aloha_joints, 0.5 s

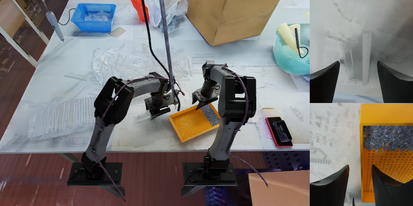R joints -2 111 76 -56 0 64, 334 -228 37, 0 0 -100, -91 -40 0, 36. L joints -41 125 92 -58 0 28, 296 15 16, 0 0 -100, -93 -36 0, 61. Camera -173 -2 838, 54 0 -84, 0 -100 0
[-0.715, 2.175, 1.614, -1.010, 0.000, 0.489, 0.70, -0.028, 1.935, 1.331, -0.972, 0.000, 1.124, 0.42]

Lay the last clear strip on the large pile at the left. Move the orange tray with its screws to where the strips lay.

[-0.712, 2.174, 1.587, -1.005, -0.002, 0.483, 0.72, -0.022, 1.937, 1.314, -0.968, 0.000, 1.128, 0.41]
